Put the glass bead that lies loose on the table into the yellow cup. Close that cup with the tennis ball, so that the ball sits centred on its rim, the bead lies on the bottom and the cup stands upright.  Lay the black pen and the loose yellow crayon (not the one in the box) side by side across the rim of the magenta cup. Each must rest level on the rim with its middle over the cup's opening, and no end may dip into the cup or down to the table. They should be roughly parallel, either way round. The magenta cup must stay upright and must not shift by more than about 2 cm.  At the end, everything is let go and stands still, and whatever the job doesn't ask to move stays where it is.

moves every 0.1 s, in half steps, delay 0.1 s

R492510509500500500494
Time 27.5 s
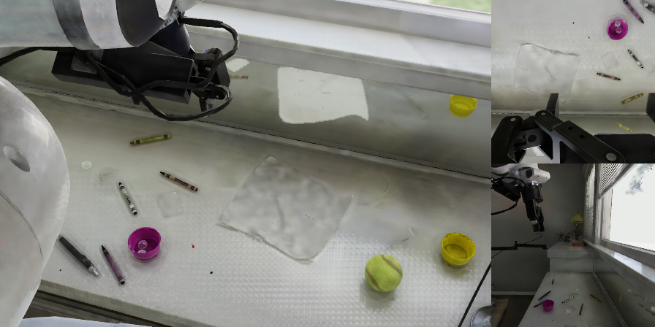C548 R476626383505598519403500526087e460569251

R484522516498500501494
R468544536498502501490
R451564554499504503495
R432590575497506503491
R420608588495506504495
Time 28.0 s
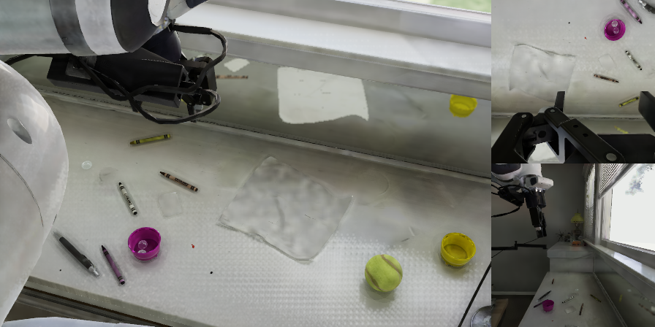C548 R472632387505598518403501526075e460566256

R413622599491508505490
R408626604491508505494
R408628609490510508490
R405626612490510508494
R403622615490510508490
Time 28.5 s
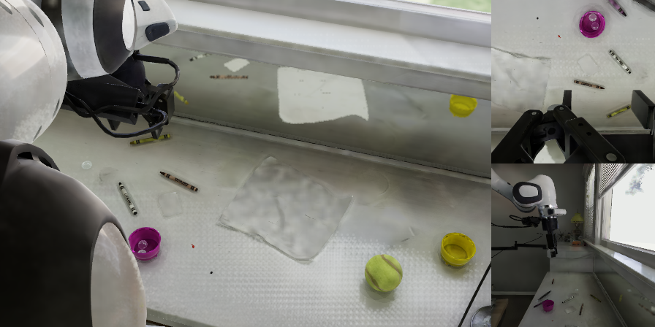C548 R457654402505599513404501529061e461557278

R401622620490510508495
R403622621490510508490
R406624624489510506495
R408626623489510506489
R409628625491510505494
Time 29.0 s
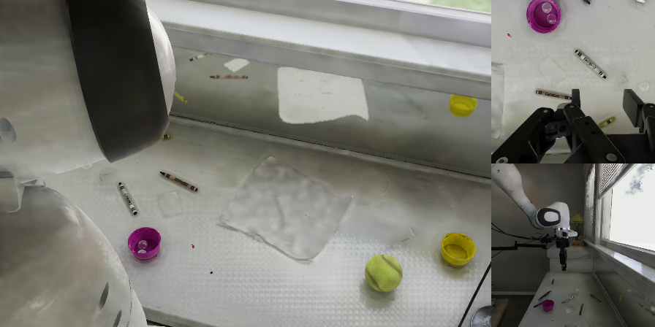C548 R439677418502600507406500533048e461555312

R406626624491508505491
R406626622491508505495
R415610611493508504500
R427596603497508503500
R448572583498506501500
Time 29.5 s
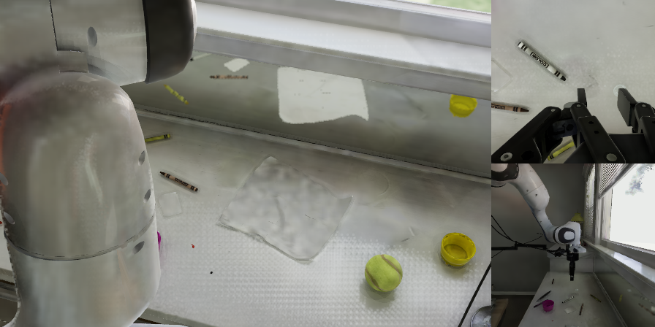C548 R423699435499600500407499536037e462567344

R463550567
R480524549
R492506534
R501496523
R505492515
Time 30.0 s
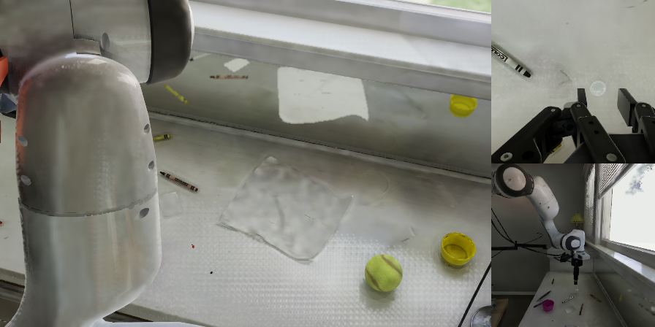C548 R417709443497600499407498537037e460576355

R506492513
R504494507
R503498503
hold
hold
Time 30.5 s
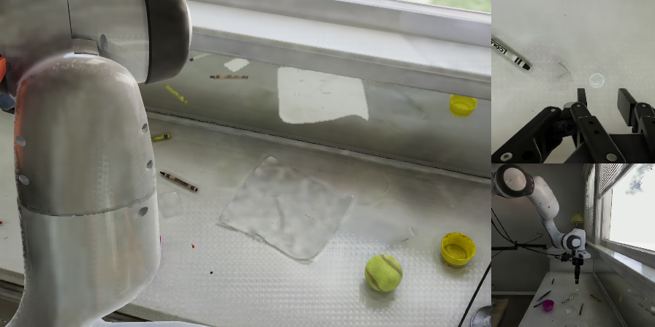C548 R417707445499600500408499538037e459576356

hold
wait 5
R498510501
R496522501
R493540504
R492556507
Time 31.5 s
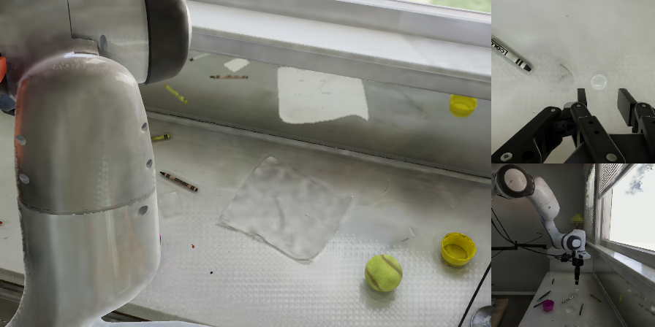C548 R417709445500600499408500538037e459577356

R491562509
R491562511
R491550511
R492536513505502503500
R494522513506502504500
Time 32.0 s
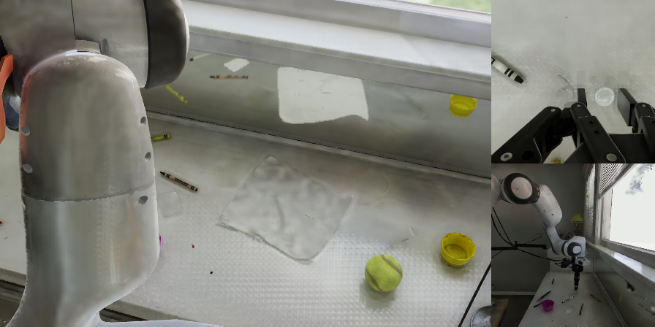C548 R417719444500600497408501538037e458582361

R494512513506502504500
R493508511505500503500
R494506508
R494508508
R494508508
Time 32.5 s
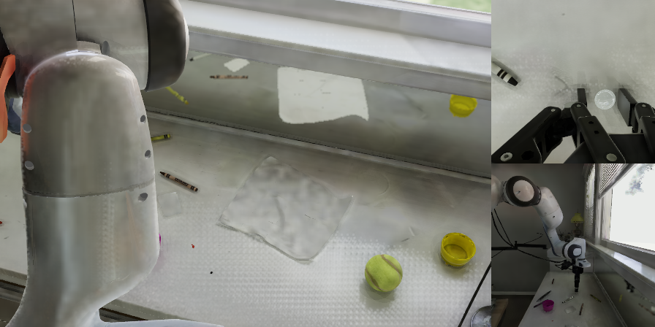C548 R417722445500600497408501538037e458584362

R494508508505502503500
R494506508505502503500
R494506506505500503500
R496506506505500503500
R496506506506500504500
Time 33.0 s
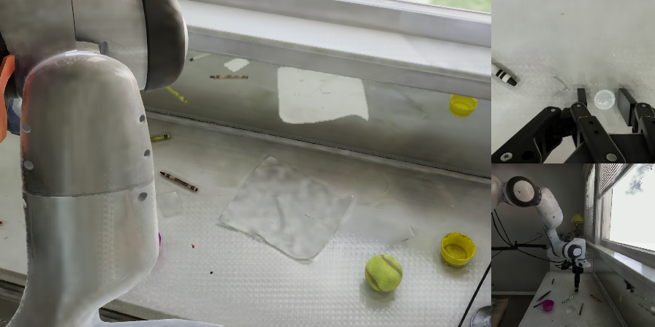C548 R417722445500600498408501539037e457584362

R497506503
R499506503
R499506498
R501506496
R502504493
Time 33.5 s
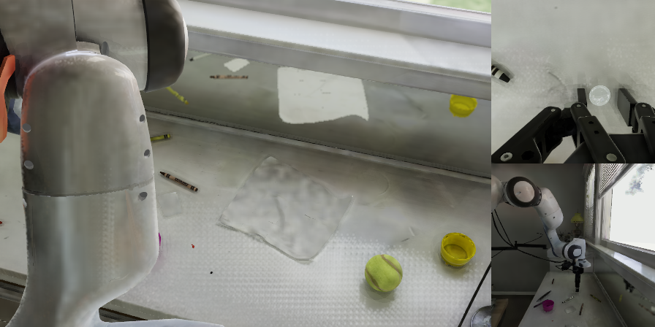C548 R416722447499600500408499539037e457584363

R502504493
R502504493
R502504493
R502502493498500501462
R502500493498500501462
R501500491498500501466
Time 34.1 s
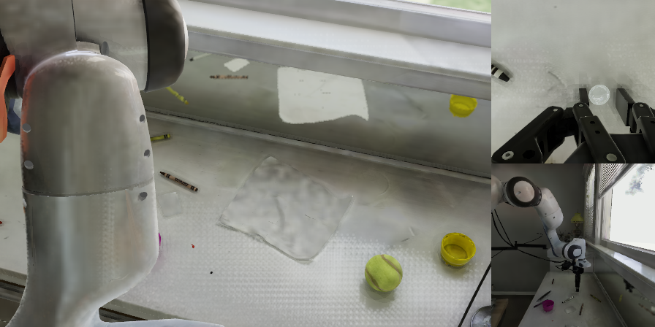C548 R416722447499600500408499539029e457584363

R503496489498500501476
R501496489498500501479
R501496489498500501479
R501496489498500501479
R501496489
R506486487
R512474485
R528446482497504499490
R542416480499508496490
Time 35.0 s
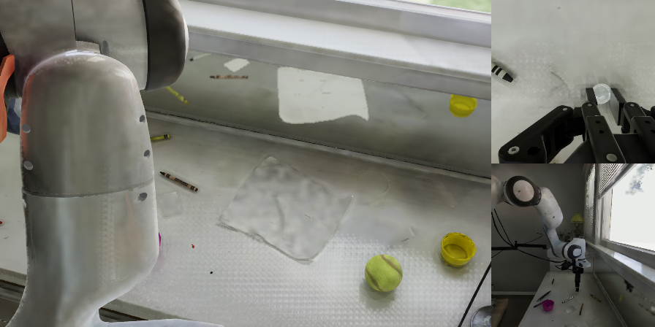C548 R417722446499600500408499539020e458583362

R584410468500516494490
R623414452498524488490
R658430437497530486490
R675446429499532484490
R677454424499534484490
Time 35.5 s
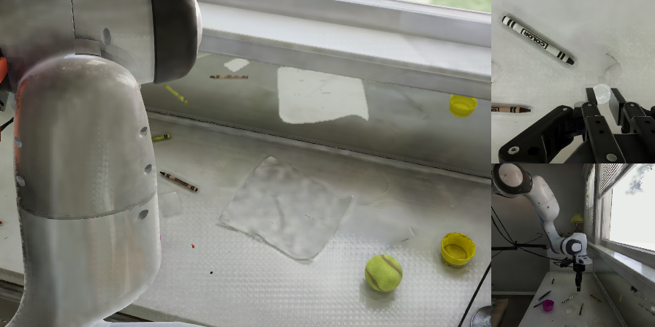C548 R436713442504600500413504549017e462574354

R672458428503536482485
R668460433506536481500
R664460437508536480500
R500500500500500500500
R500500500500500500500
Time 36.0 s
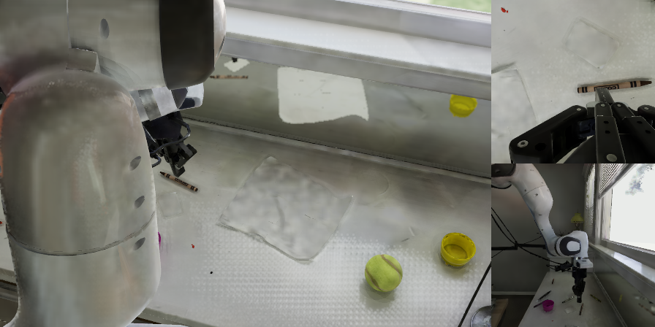C548 R468710429515599498427513567000e467567345

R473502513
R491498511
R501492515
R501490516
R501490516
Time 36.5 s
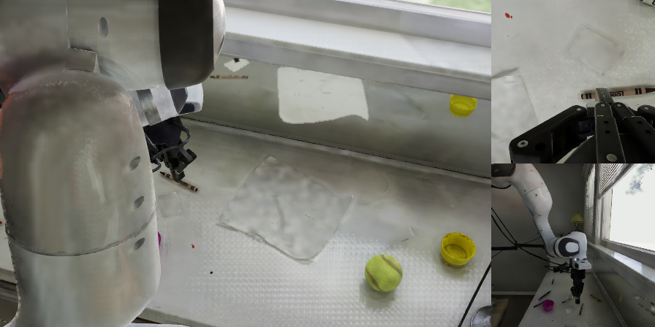C548 R467712428515599497426513566000e467567344

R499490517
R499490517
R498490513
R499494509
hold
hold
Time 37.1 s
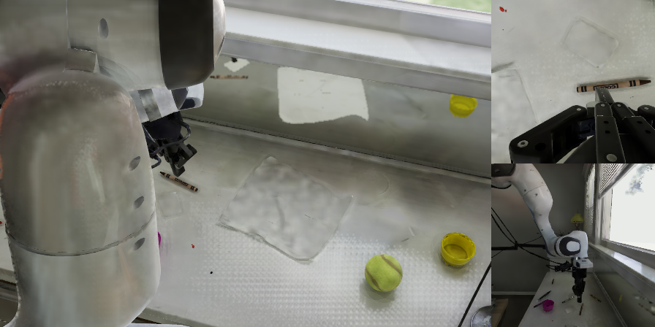C548 R467710430514599499426512567000e467567344

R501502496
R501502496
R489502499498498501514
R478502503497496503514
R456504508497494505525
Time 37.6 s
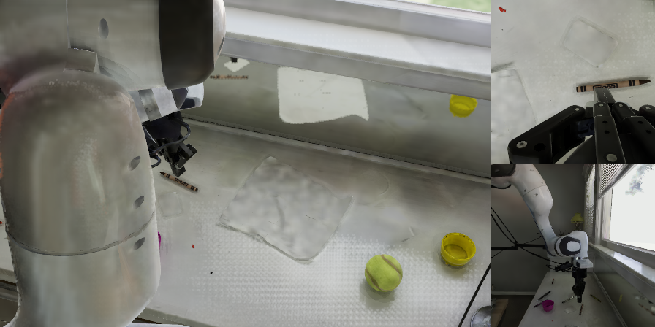C548 R466710431514599499426512567008e467567345

R439504514498490507515
R418506521497486511523
R407508525498482513514
R398508530499480515507
R395510533499480515500
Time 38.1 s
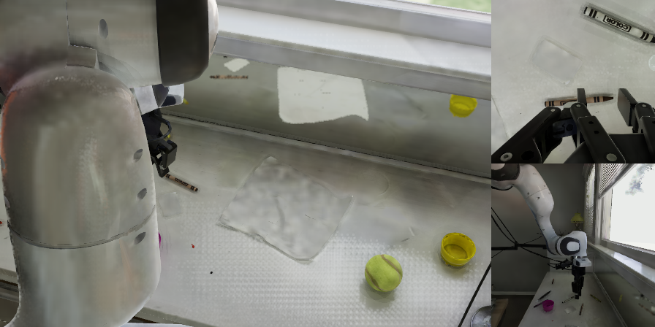C548 R453711433508600499422507563038e465568347

R409524530498482513500
R426540525498484513500
R457552516499486509500
R479556513500490506500
R492546513502494506500
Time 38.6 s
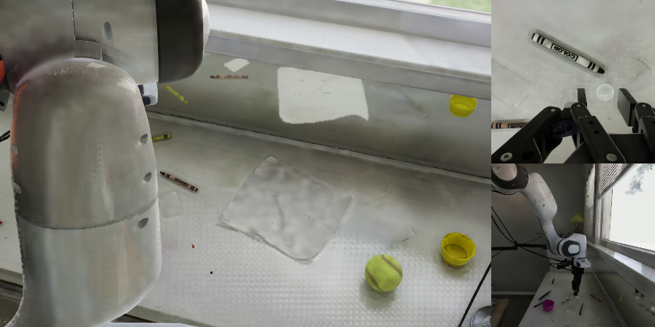C548 R439716436501600498417502556038e463573352

R494534515503494503500
R498522513505496503500
R500512513505496503500
R502510512504496501500
R502508512504496501500
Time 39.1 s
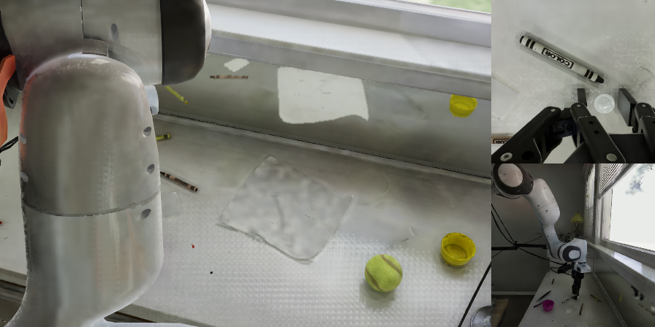C548 R438721437500600497417501555038e463576356

R502506512504496501500
R501506510504496501500
R501504510504496501500
R501504510504496501500
R501504510504496501500
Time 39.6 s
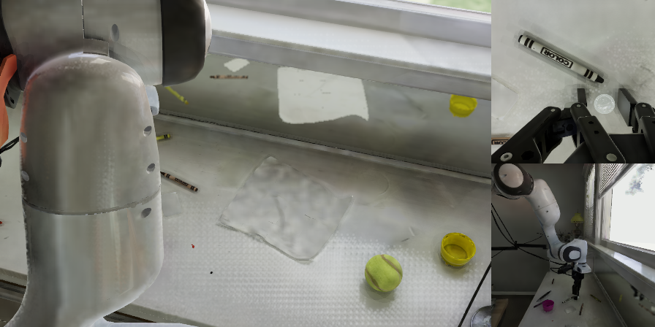C548 R438722437499600497417501555038e463577357

R503504508504496501500
R501504504
hold
hold
hold
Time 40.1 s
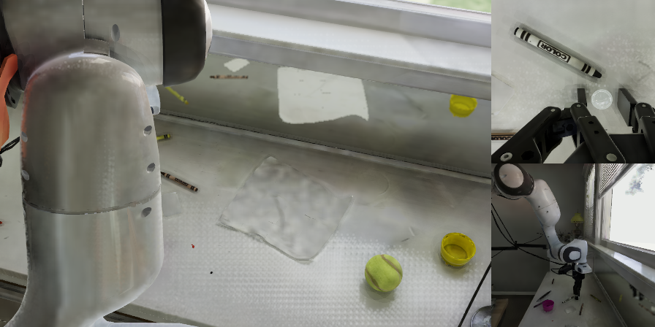C548 R438722438499600499416500554038e463577357

R501502496
R501502496
R501502496
R501502496
R501502496
R501502496
R501502496500500500462
R501502496500500500462
R503502495499500498465
R504500492497502499476
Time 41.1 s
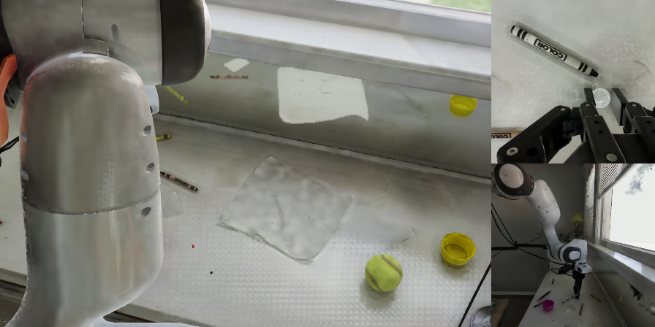C548 R437722439499600500415499553022e463577357

R504500492497502499479
R504500492497502499479
R504500492497502499479
R504500492
R504500492
R504500492
R504500492
R504500492
R504500492
R504500492
R504500492
R509488491
R513476489
R528448484497506497490
R540420480498508494490
R578410470499516492490
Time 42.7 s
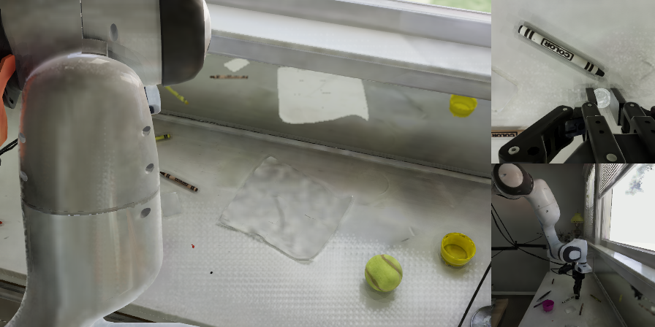C548 R440721438500600499416501554020e464576355

R611410459501522489490
R640428445502530487490
R656444437504532486490
R659456434503534484490
R658460437504534482490
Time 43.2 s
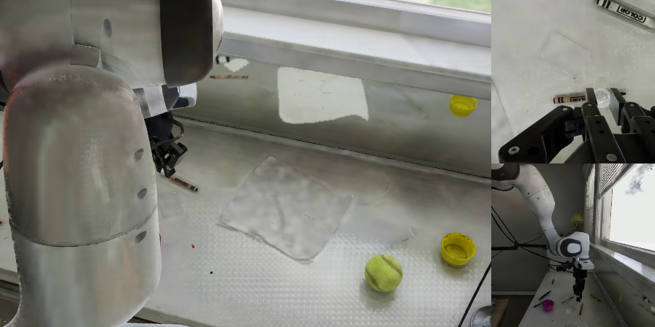C548 R463712431508600497425508565020e467568346

R653462440508534480490
R650462446511534482490
R649462448513536481490
R650464450515536480490
R649464452516536480490
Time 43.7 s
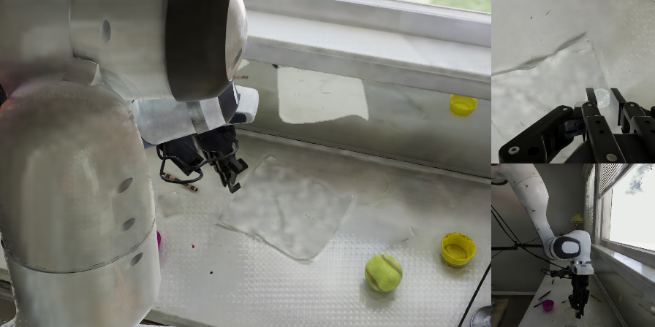C548 R495709419521598495443517580020e472564339

R649466454517536482490
R647466455519536481490
R650468456519534481490
R648468457521534480490
R649468459521532480490
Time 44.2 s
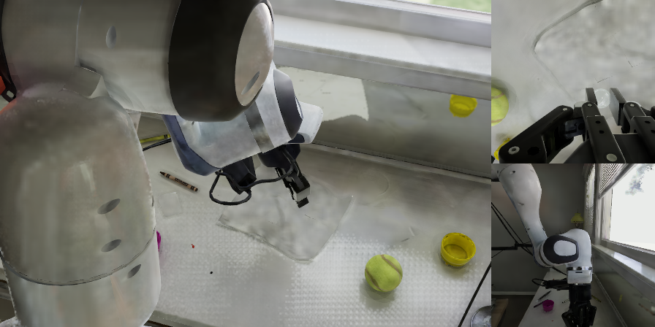C548 R527706409534594494465518592020e477562335

R649470461521532480490
R650472463521530480490
R653474466521530482490
R658478468521528480490
R660480474521526480490
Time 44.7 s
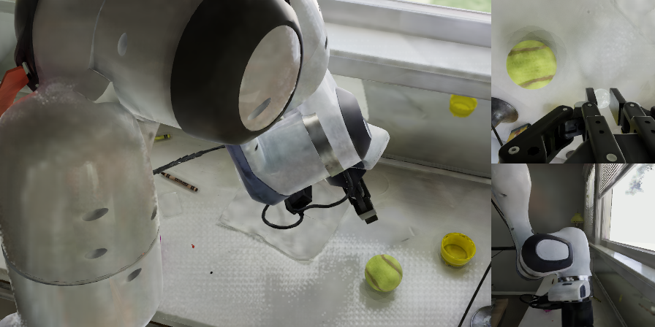C548 R556702397545589495487512598020e483562333

R659484478519524481490
R640488489516518484490
R623490495515514487490
R591492508511510490490
R568494513510506492490
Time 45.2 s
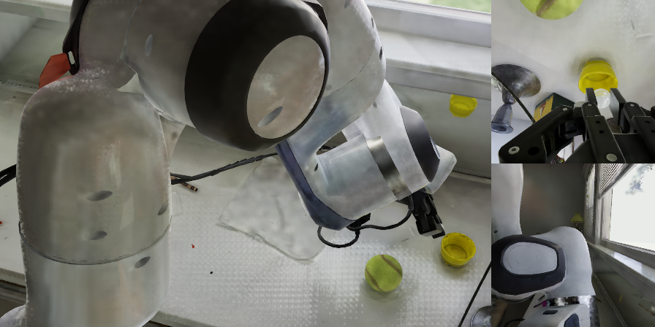C548 R582699388552585494503505600020e489565335

R541494522509502495490
R525494525507500496490
R516492524508498497490
R514492523506498498490
R514490523506498498490
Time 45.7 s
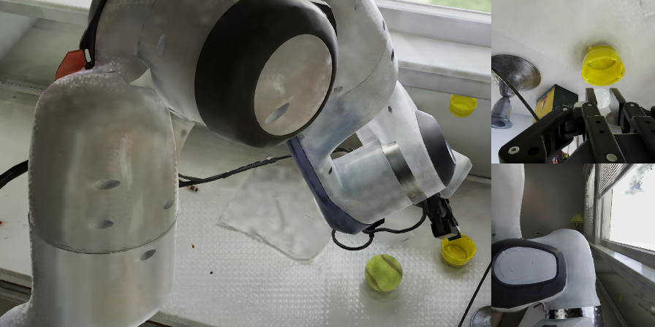C548 R587700387554584494505503600020e491567338

R513490521506498498490
R513494519
R508498512
R503502508
hold
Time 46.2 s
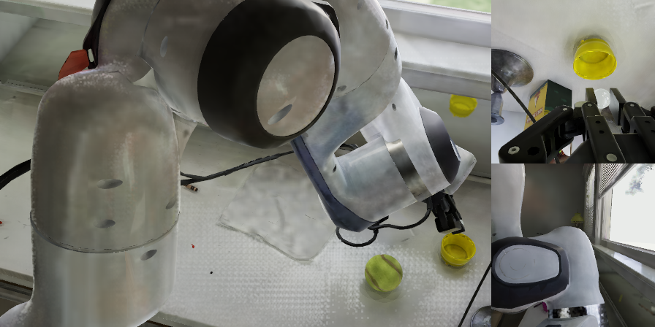C548 R588698389555584497504501600020e491567338

hold
hold
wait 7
R501508497
R501520496
R504538494
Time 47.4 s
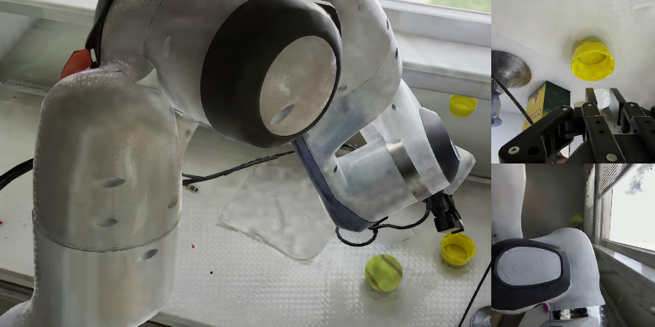C548 R588699390555584497504501600020e492568339

R506556492
R516562492
R526560496
R532548500
R530536503
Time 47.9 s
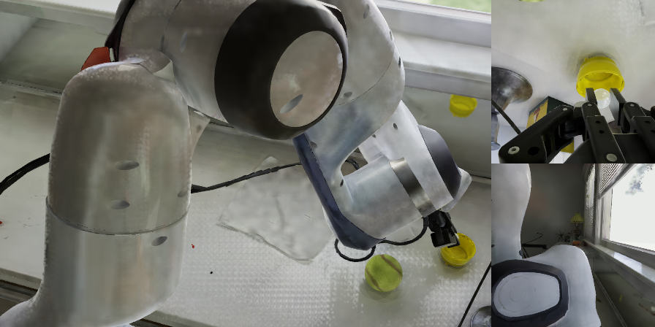C548 R589708388554584497504501600020e494572344

R527526504
R522518503
R516510503
R513504502
R509500503
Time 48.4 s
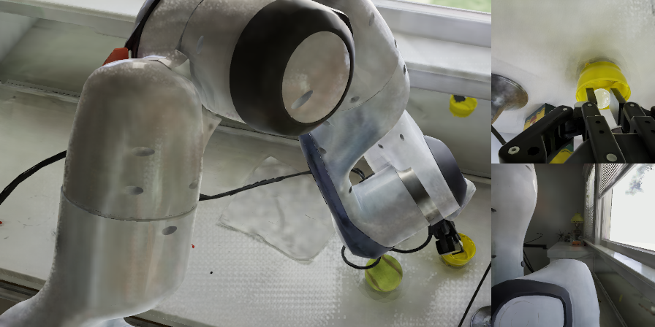C548 R592713388554584497504501600020e496576348

R509500501
R507500502
R506500500
R504500501
hold
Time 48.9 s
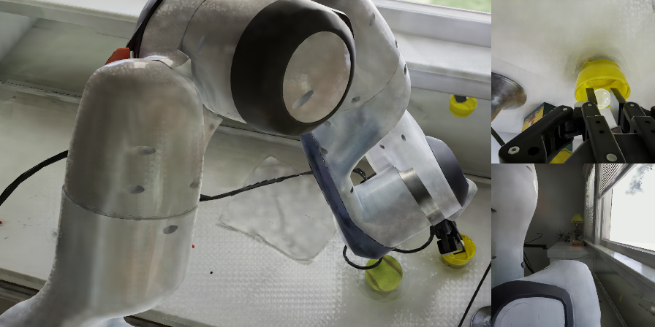C548 R593713389554584497504501600020e497577348

hold
hold
hold
R498498501499500498514
R498498501499500498507
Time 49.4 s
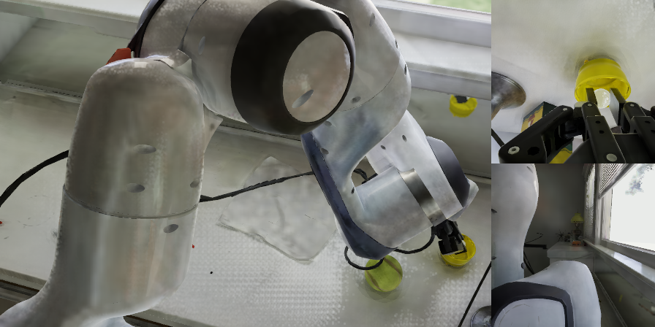C548 R593713389555584497504501600020e497577349

R500500500500500500507
hold
hold
hold
hold
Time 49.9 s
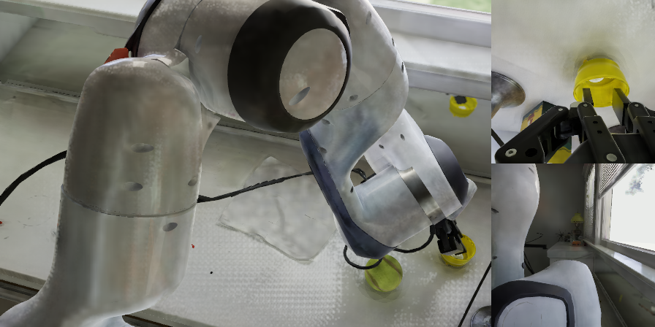C548 R593712389555583497504501600027e496577348

R491488499
R483476499
R461454496502504512500
R441434492505506522500
R404426473505510540528
R377422448506512555528
R358426429507512565540
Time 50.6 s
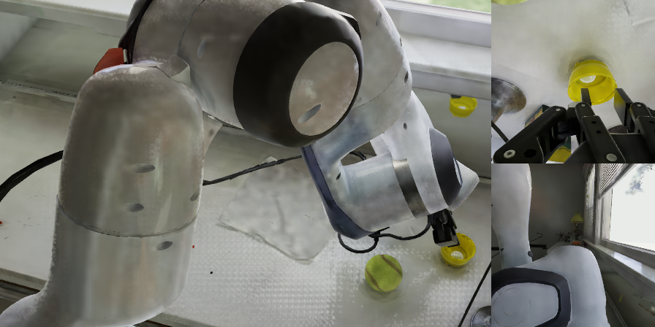C548 R588708390546589498510497599035e496571341

R347430420506510570533
R353440425504508562538
R360450435504504556527
R382462451503502541518
R401472461503500533508
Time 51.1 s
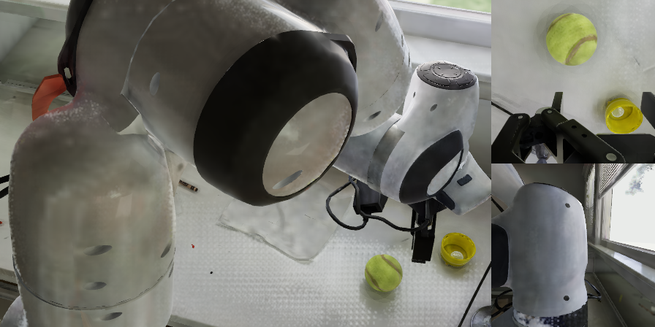C548 R568698380511599500522498597084e491560322

R427482472501498521500
R445488480501496515500
R458492487499496511500
R463492489499494511500
R465492491499494509500
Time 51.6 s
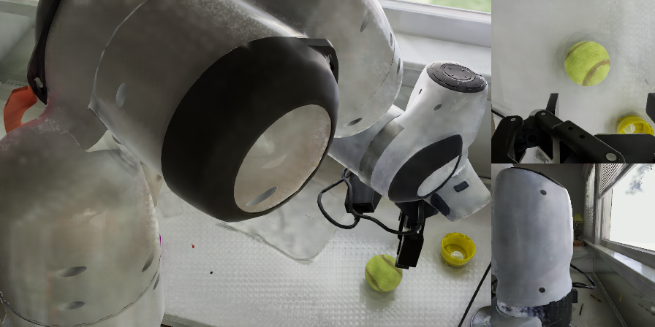C548 R562696377503600500524499597087e487558318

R467492490499496509500
R474490492500496506500
R481492494
R490494495
R497498497
